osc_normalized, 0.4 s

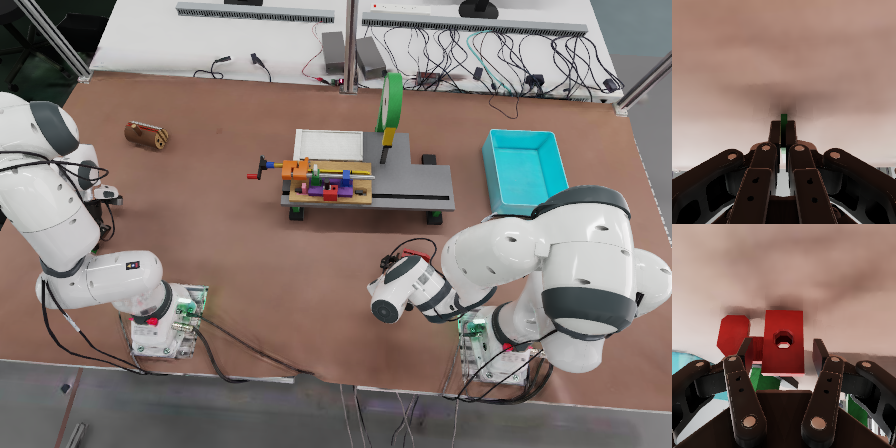R 204 -241 44, 65 -31 -70, 26 95 -18, 57. L 182 831 20, -70 7 -71, -10 -100 0, 6. Camera -163 -22 1113, 41 2 -91, 7 -100 1

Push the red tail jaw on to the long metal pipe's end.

[0.003, 0.000, 0.003, -0.013, 0.005, 0.009, 0.67, 0.000, 0.000, 0.000, 0.000, 0.000, 0.000, 0.99]
